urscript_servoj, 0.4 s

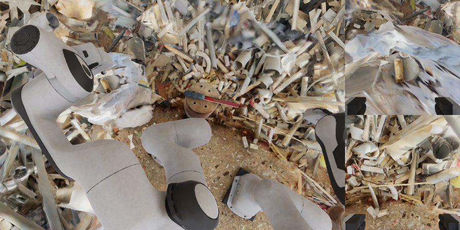R joints 1 -39 0 -160 -1 120 46, 325 -228 316, 0 -1 -100, 1 -100 1, 78. L joints 42 -48 39 -142 23 103 52, 10 594 411, 11 1 -99, 85 -52 9, 77. Camera -45 218 1037, 15 9 -98, 53 -85 0
servoj([0.0111, -0.6828, 0.0064, -2.7855, -0.0151, 2.1004, 0.8034]) # right
rq_move(0) # right
servoj([0.7313, -0.8424, 0.6823, -2.4861, 0.3969, 1.8055, 0.9107]) # left
rq_move(4) # left

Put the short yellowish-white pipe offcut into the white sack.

halt
